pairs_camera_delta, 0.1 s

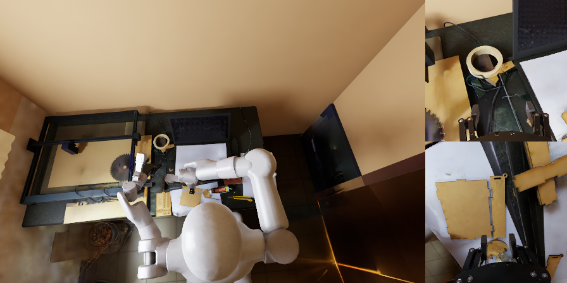R -109 272 1183, 1 43 90, 15 -89 42, 32. L -340 117 1177, 19 -49 85, 98 16 -12, 71. Camera 1268, -1 -41 -91

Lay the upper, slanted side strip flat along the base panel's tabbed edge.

done
